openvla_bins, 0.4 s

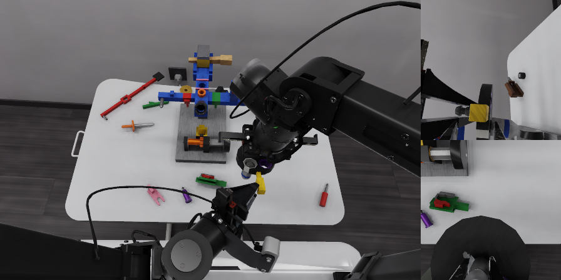R 95 24 542, -7 31 95, 100 6 5, 14. L 75 96 491, 69 -50 52, -2 70 71, 29. Camera 700, 3 -48 -88

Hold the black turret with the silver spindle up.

128 128 128 128 127 126 0 129 129 127 128 129 129 83
